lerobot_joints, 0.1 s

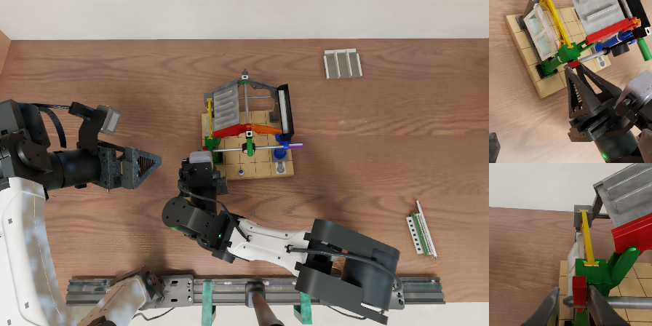R joints 72 113 60 29 64 21, 304 123 150, 98 6 -18, 6 -100 2, 18. L joints 20 74 76 -82 45 32, 255 228 266, 40 -60 -70, -35 -80 49, 92. Camera 62 32 784, 33 -1 -94, 0 -100 0
{"right_j1.pos": 72.1, "right_j2.pos": 113.4, "right_j3.pos": 60.0, "right_j4.pos": 28.6, "right_j5.pos": 63.9, "right_j6.pos": 21.2, "right_grip.pos": 19, "left_j1.pos": 20.3, "left_j2.pos": 73.5, "left_j3.pos": 76.5, "left_j4.pos": -82.3, "left_j5.pos": 45.3, "left_j6.pos": 32.1, "left_grip.pos": 100}

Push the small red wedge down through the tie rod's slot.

{"right_j1.pos": 75.6, "right_j2.pos": 108.6, "right_j3.pos": 58.9, "right_j4.pos": 20.9, "right_j5.pos": 68.3, "right_j6.pos": 26.0, "right_grip.pos": 62, "left_j1.pos": 20.3, "left_j2.pos": 73.5, "left_j3.pos": 76.5, "left_j4.pos": -82.3, "left_j5.pos": 45.3, "left_j6.pos": 32.1, "left_grip.pos": 100}
